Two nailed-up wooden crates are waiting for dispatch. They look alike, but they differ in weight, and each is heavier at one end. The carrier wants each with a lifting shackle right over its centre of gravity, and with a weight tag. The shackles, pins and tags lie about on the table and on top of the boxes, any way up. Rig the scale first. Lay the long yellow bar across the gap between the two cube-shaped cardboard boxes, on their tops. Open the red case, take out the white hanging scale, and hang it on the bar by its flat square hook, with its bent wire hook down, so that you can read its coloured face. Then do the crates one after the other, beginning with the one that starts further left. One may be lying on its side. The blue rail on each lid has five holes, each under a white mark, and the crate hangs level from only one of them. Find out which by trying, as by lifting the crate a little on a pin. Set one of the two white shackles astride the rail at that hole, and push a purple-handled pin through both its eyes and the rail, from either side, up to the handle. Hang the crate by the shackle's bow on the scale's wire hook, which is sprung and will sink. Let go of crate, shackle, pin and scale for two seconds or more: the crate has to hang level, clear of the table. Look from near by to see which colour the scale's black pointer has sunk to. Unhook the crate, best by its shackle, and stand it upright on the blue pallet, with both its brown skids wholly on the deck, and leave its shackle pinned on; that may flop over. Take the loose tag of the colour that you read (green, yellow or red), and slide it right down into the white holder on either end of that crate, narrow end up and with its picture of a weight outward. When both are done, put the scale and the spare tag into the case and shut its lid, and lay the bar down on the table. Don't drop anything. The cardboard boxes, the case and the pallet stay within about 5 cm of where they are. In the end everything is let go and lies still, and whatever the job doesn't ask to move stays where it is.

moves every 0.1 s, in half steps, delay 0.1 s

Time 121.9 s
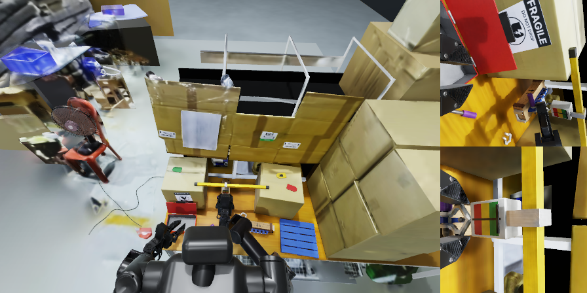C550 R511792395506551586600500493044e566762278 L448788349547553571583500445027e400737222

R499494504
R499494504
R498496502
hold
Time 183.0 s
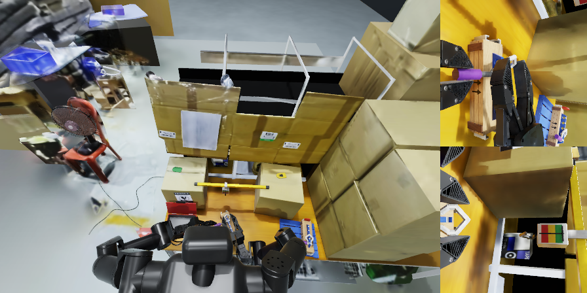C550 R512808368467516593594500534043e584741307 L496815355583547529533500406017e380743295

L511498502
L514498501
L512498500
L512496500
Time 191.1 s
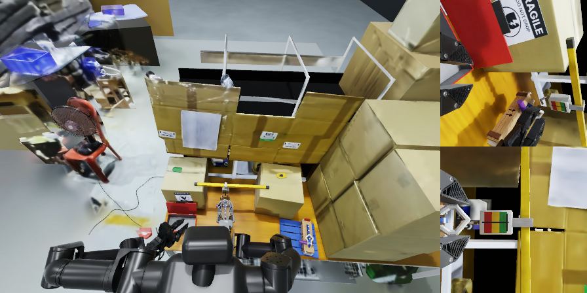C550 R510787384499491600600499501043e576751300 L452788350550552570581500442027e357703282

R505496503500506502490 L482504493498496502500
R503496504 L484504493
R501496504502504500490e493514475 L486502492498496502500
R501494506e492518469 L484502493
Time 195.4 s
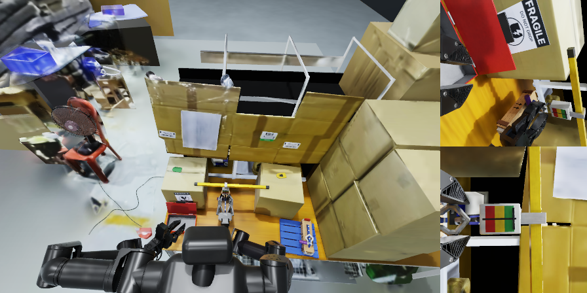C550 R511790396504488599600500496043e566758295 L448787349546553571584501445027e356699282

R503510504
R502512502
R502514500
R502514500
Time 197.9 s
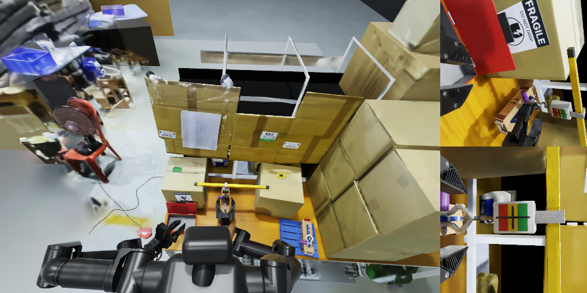C550 R511796393505516599600499495071e577753294 L448787349546553571584501445027e356699282

R496488489480498502500e525488493
R499492496488500500500e513496492
R499496494488500502500
R500502490482500503500
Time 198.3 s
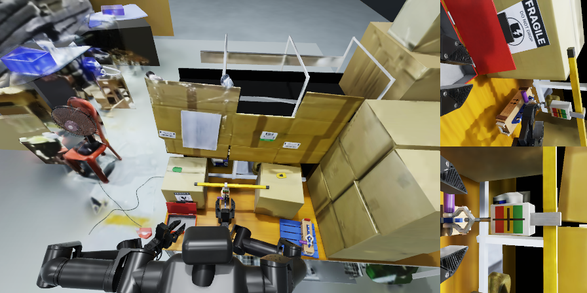C550 R510795390504529596600499496071e582750294 L448787349546553571584501445027e356699282

R501496492480500502500
R499490496484500501500
R500490502
R501494504
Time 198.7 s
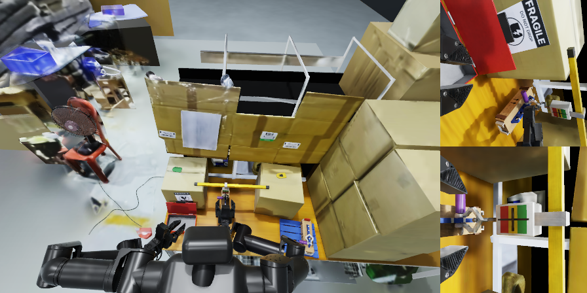C550 R510795388504541591600500496071e584748295 L448787349546553571584501445027e356699282

hold
hold
hold
hold
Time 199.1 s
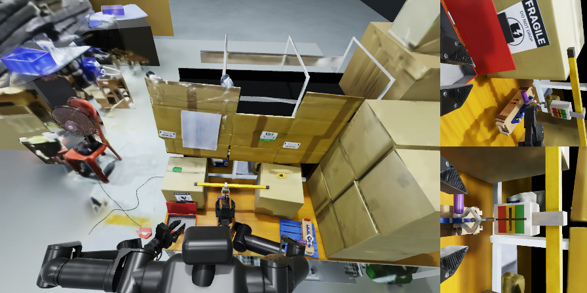C550 R510795389504541591600500496071e584748295 L448787349546553571584501445027e356699282

hold
hold
hold
hold
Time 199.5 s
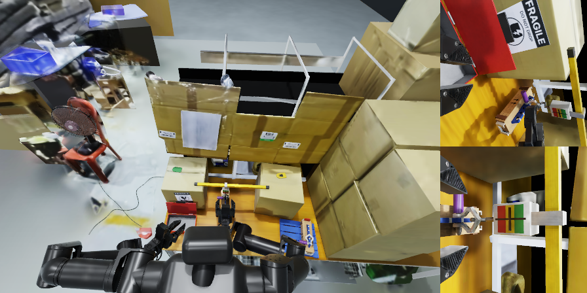C550 R510794389504541591600500496071e584748295 L448787349546553571584501445027e356699282

hold
hold
hold
hold
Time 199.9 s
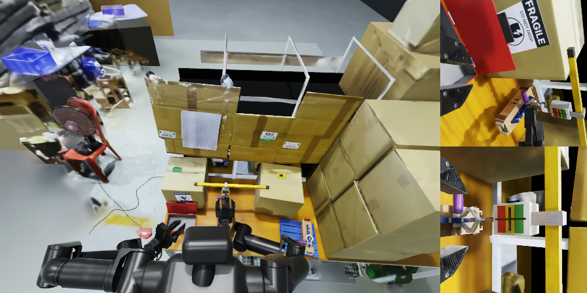C550 R510794389504541591600500496071e584748295 L448787349546553571584501445027e356699282

hold
hold
hold
hold
hold
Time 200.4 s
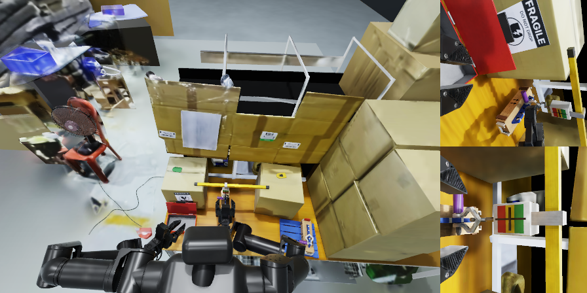C550 R510794389504541591600500496071e584748295 L448787349546553571584501445027e356699282

hold
hold
hold
hold
hold
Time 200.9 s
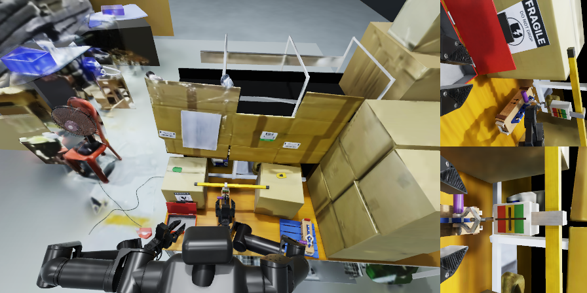C550 R510794389504541591600500496071e584748295 L448787349546553571584501445027e356699282

hold
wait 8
R501506518
R502512536
R503512540
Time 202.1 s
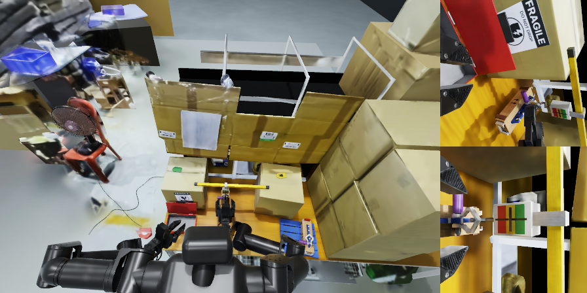C550 R510796391504541591600500496071e584748296 L448787349546553571584501445027e356699282

R502510534
R501510530
R501510528
R501504516
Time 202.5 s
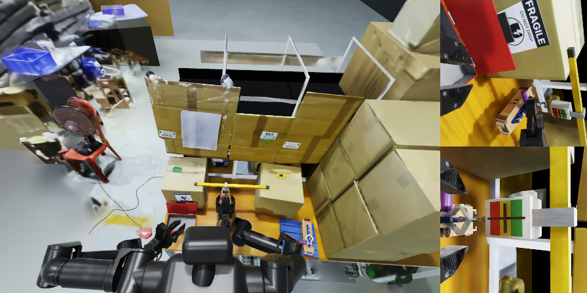C550 R511798398504541591600499496071e581749298 L448787349546553571584501445027e356699282

R499500506
R498498500502500502460e499506492
R498498500502500502460e499506492
R501504496500500500460
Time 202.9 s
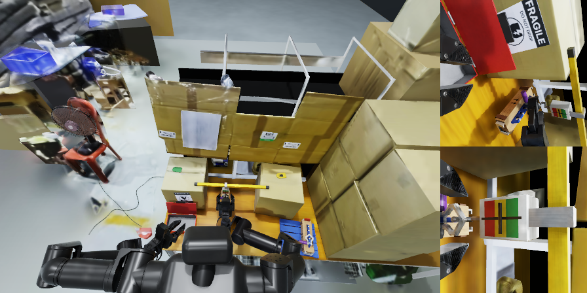C550 R511798399504540592600500496054e580749298 L448787349546553571584501445027e356699282

R500504498498500500460
R500502498498500500460
R500500498500500500460
R500500498500500500460
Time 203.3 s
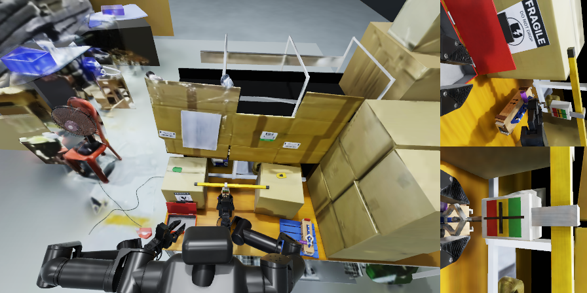C550 R511799399504541591600500496044e580749298 L448787349546553571584501445027e356699282

R500488498498500500490
R499476496494500501490
R500466500494500501490
R500466500494500501490
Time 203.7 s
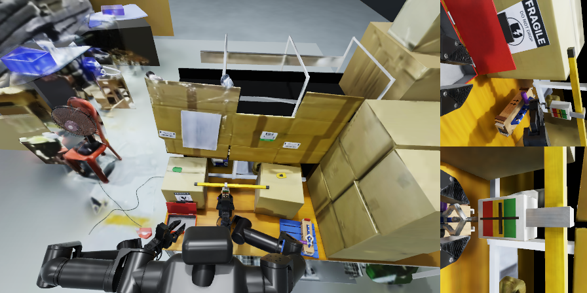C550 R511797398504544590600500496044e581748299 L448787349546553571584501445027e356699282

R500472498494500501490
R501474496496500501490
R501476494496500501490
R501478492496500501490
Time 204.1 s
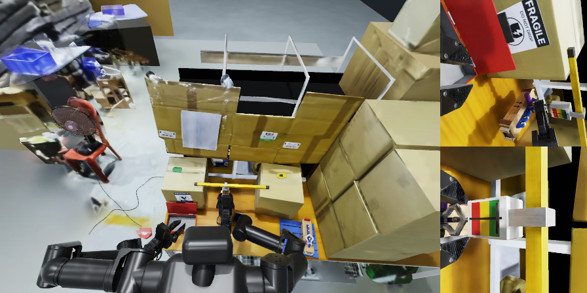C550 R511793397503549587600500496044e583746300 L448787349546553571584501445027e356699282

R499484496
R500490500
R502494502
R502494502
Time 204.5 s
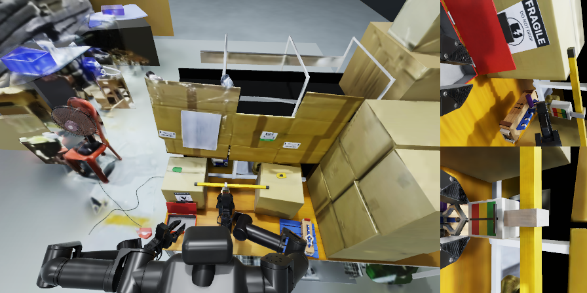C550 R511791396503550587600500496044e584745300 L448787349546553571584501445027e356699282

R502494502
R500494502
R500494502
R500496500
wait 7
R500496502
R501494504502502500490
R501492504504502501490
R497494505506502501490
R496500501
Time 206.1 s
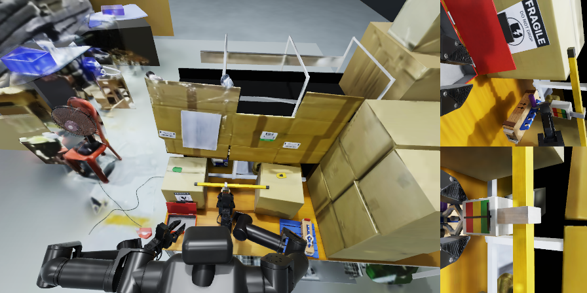C550 R511789397504547588600500495044e584745300 L448787349546553571584501445027e356699282

R495504497
R498504498
hold
hold
hold
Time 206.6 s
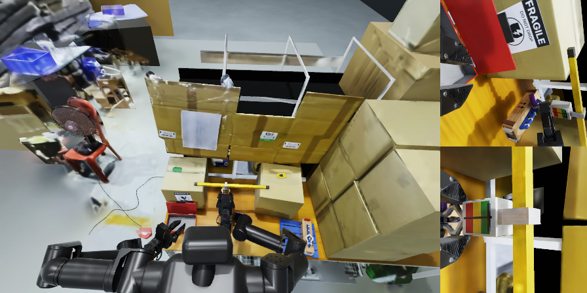C550 R511789397505547588600500495044e584746300 L448787349546553571584501445027e356699282

hold
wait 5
R500500498496502503490
R500502498492504503490
R501498492494502503490
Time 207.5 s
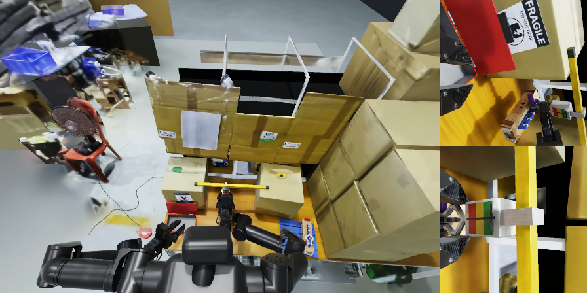C550 R511790396505549587600501494044e584746300 L448787349546553571584501445027e356699282

R499494486
R502496479498500500490
R502500477
R500500476496500499490
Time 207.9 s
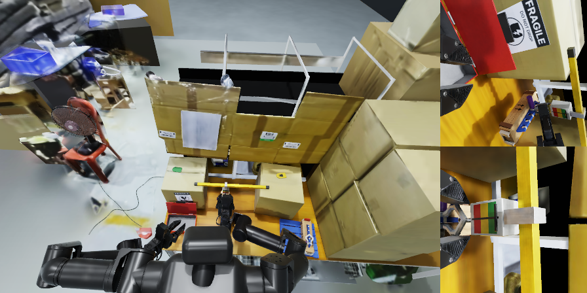C550 R510790393504551586600503493044e584746299 L448787349546553571584501445027e356699282

R500500478
R501498484e501510482
R501500486e500512480
R501502486
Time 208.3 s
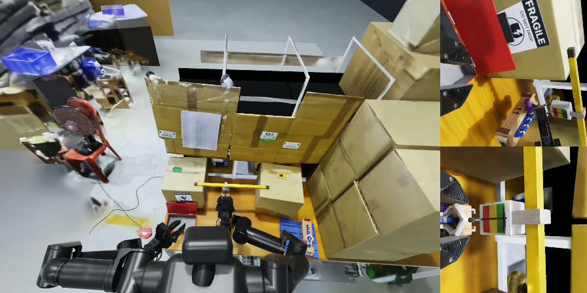C550 R510790390505552585600502493044e585747298 L448787349546553571584501445027e356699282

R498498488
R500498490
R502498489498500500490
R503500491
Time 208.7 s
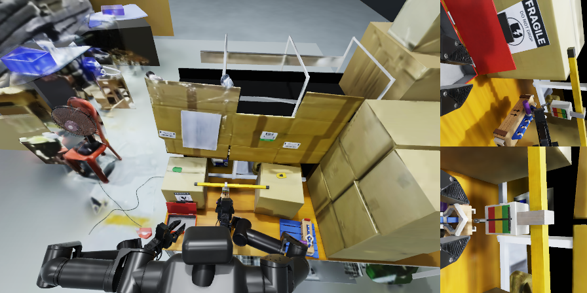C550 R510790387504553585600502494044e585747296 L448787349546553571584501445027e356699282

R504498497
R504498499
R504498501
hold
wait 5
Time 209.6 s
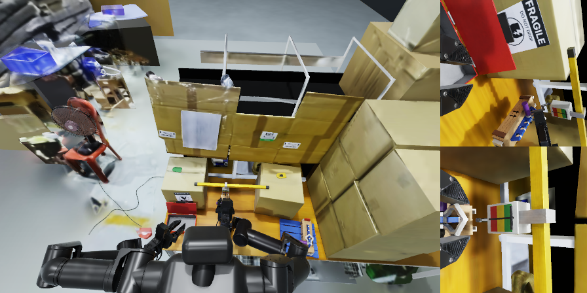C550 R510790387504553585600502494044e586747295 L448787349546553571584501445027e356699282

hold
R523500480500508500490
R545500459500516500490
R553506446500518500490
R530506464498510500490e509510460
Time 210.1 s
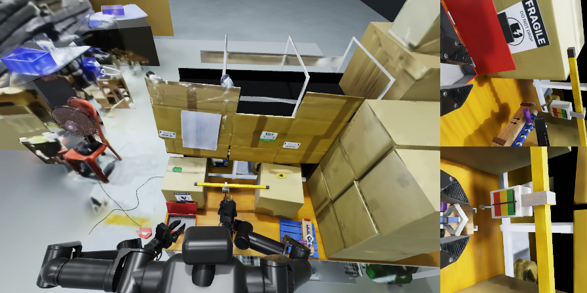C550 R516789382511552584599502486044e587747292 L448787349546553571584501445027e356699282

R530508464498508500490e508510454
R546504461500514502490
R560510450498518500490
R560508452498516500490
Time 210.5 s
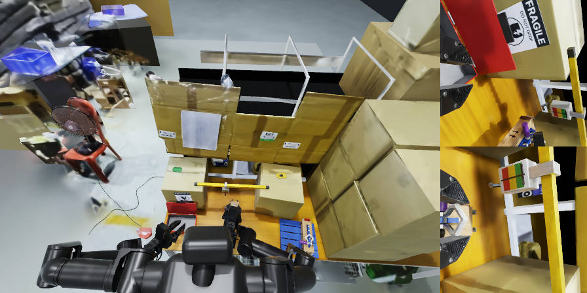C550 R525790375518553583597502477044e590748283 L448787349546553571584501445027e356699282

R561506456498512500490e525492438
R564506458498512500490e525490435
R567510457498512500490
R568508459500510500490
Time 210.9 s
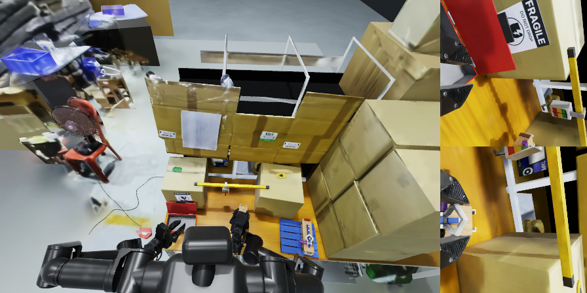C550 R537790367526553581595502468044e596745273 L448787349546553571584501445027e356699282

R568508461500508500490
R567508466e534462451
R568506469498504500490e534456451
R573508466
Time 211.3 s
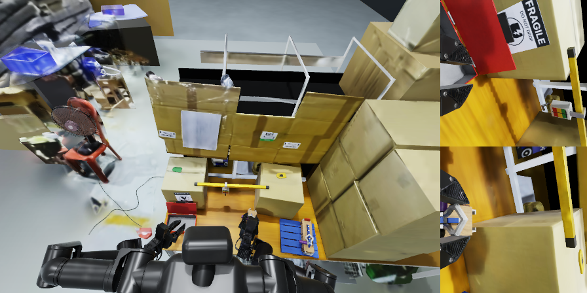C550 R549791361529553580593503464044e602739266 L448787349546553571584501445027e356699282

R543506478
R543508482
R556506482500496500490
R575506476
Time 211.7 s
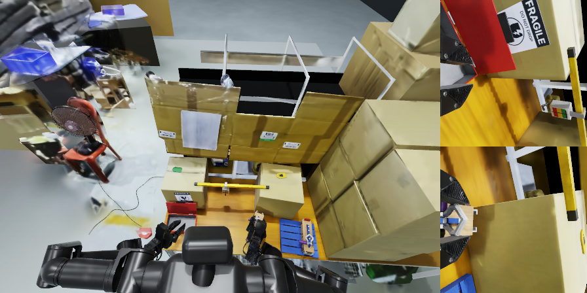C550 R561792357530553579593503463044e609728262 L448787349546553571584501445027e356699282

R577510476498494498490e535420492
R573510479498492498490e530418499
R579510478498492498490
R578512480498488498490
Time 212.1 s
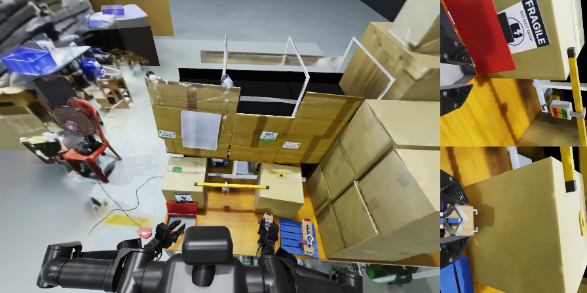C550 R576792353526553581594504467044e616712262 L448787349546553571584501445027e356699282

R578512484499486496490
R578512484497486496490
R579512486497486496490
R579510490499486496490
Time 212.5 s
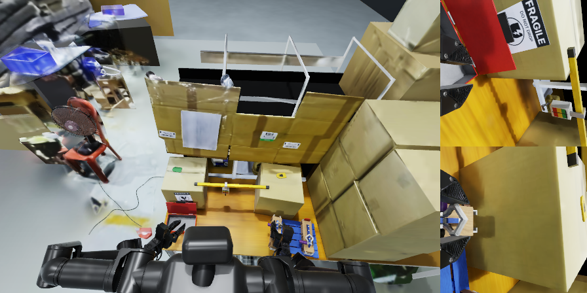C550 R590794351518553583597504477044e619698267 L448787349546553571584501445027e356699282

R574512491498488498490
R550508493498492498490
R540504497
R538506499
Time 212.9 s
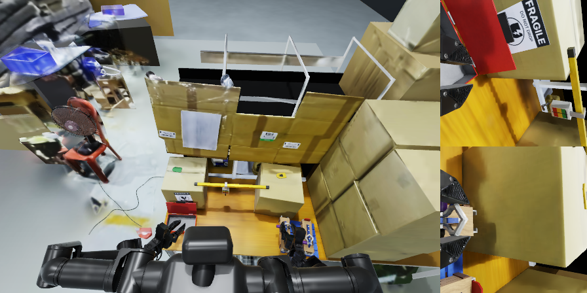C550 R602795351512554584599503484044e619691270 L448787349546553571584501445027e356699282

R541504501
R533504500
R524502500
R520502498
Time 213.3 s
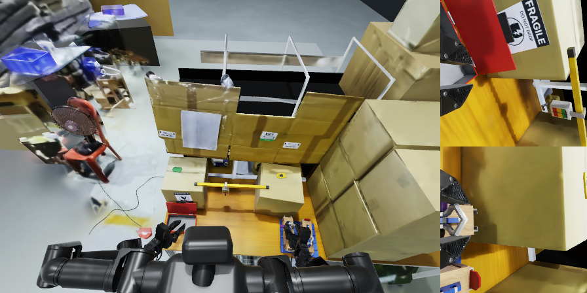C550 R608796351512554583599503484044e619690271 L448787349546553571584501445027e356699282

R518502499
R516502499
R514502499
R514500499
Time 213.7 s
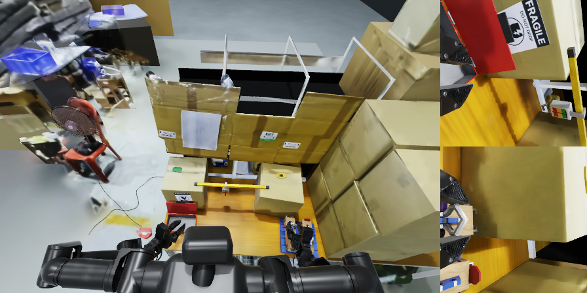C550 R611796351512554583599503484044e619690271 L448787349546553571584501445027e356699282

R516500499
R512500500
R506500499
hold
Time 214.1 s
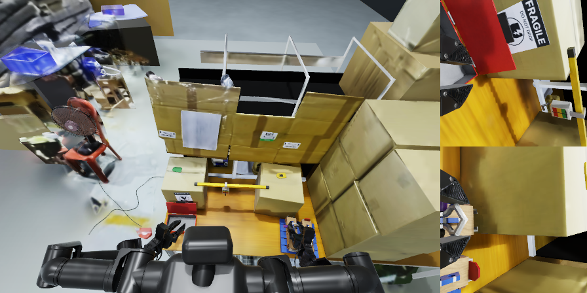C550 R612796351512554583599503484044e619689271 L448787349546553571584501445027e356699282

hold
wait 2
R505514503488502500490
R505526507474504503490
R497520515470502505490
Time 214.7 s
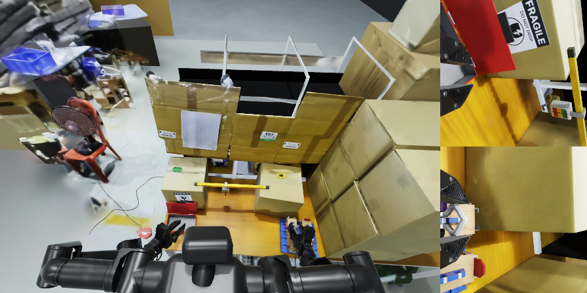C550 R614799350514560579598502482044e619687272 L448787349546553571584501445027e356699282

R493512519473500507490
R495510517470498505490
R497506517470498505490
R495504519470498505490
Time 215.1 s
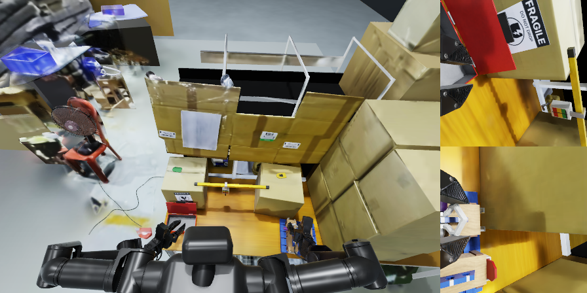C550 R614804352512577563598502480044e617678278 L448787349546553571584501445027e356699282

R497506517470498505490
R499500514484498503490
R498496511
R498504498498500500518
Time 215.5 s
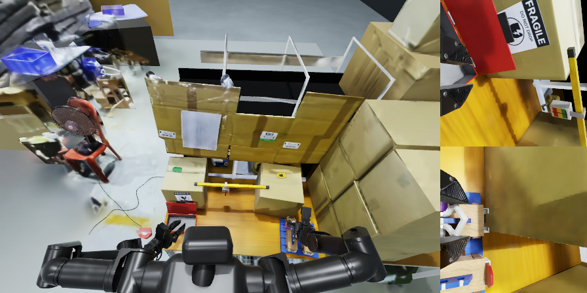C550 R614804354509585551598501481044e616673282 L448787349546553571584501445027e356699282

R500504498498500500518
R500502500500500500516
R501504496498500502507
R499504494
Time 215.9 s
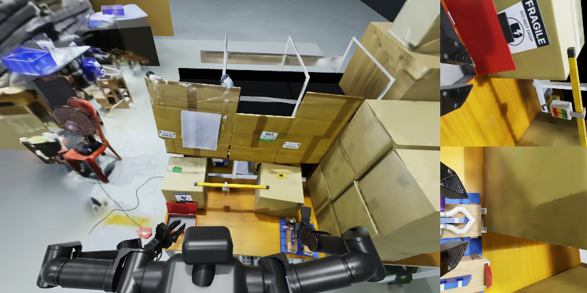C550 R614804355508586551598502481059e615673282 L448787349546553571584501445027e356699282

R501504494
R501502496
R499502496
R499502496
R499504496
R499486494
R499468492
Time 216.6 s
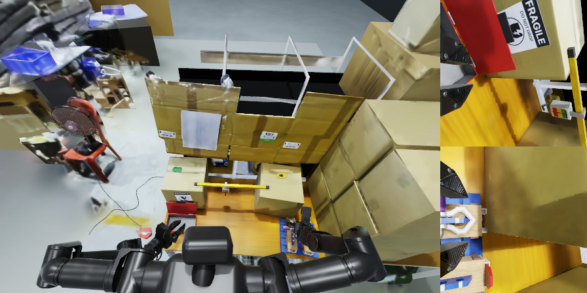C550 R614804354508586551598502481060e615672282 L448787349546553571584501445027e356699282

R499450492
R498444490
R498430490
R498420488
